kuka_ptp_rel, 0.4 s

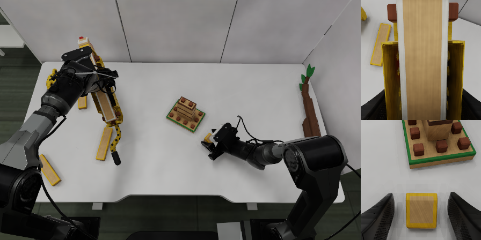R joints 14 115 -31 -41 -41 9, 328 -119 29, 50 60 -62, 77 -64 -1, 56. L joints -14 96 -81 19 51 -45, 430 255 222, 50 12 -86, 37 -92 9, 63. Camera 4 -2 856, 43 -1 -90, 2 -100 2

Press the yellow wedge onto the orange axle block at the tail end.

R: PTP_REL {A1 0.27, A2 -0.10, A3 -0.06, A4 0.65, A5 0.46, A6 0.02}
R: GRIP(16.0)
L: GRIP(22.2)
